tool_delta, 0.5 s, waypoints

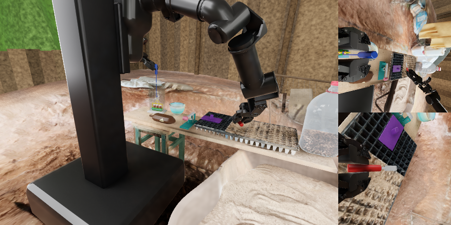R 380 357 899, 2 70 71, 100 0 -3, 18. L -100 117 1324, 73 58 -37, -44 -2 -90, 17. Camera 447, 0 32 95, 100 0 0

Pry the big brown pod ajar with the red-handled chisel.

R528425492500499499482 L473510523501500500483
